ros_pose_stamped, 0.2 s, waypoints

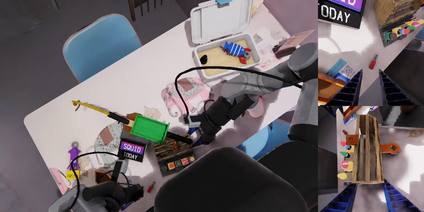R 181 -147 29, -11 76 -64, 86 -25 -44, 52. L 147 109 68, -12 -47 -88, -54 -71 45, 36. Camera 174 7 1014, 20 -13 -97, -55 -83 0
right_pose: {position: {x: 0.1809, y: -0.1475, z: 0.0291}, orientation: {x: -0.772, y: -0.474, z: -0.170, w: 0.388}}
right_gripper: {position: 0.0522}
left_pose: {position: {x: 0.1474, y: 0.1089, z: 0.0681}, orientation: {x: 0.925, y: -0.287, z: 0.012, w: 0.249}}
left_gripper: {position: 0.0359}

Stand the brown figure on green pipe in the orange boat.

right_pose: {position: {x: 0.1803, y: -0.1474, z: 0.0294}, orientation: {x: -0.773, y: -0.472, z: -0.170, w: 0.389}}
right_gripper: {position: 0.0406}
left_pose: {position: {x: 0.1482, y: 0.1016, z: 0.0691}, orientation: {x: 0.874, y: -0.433, z: 0.036, w: 0.219}}
left_gripper: {position: 0.0366}
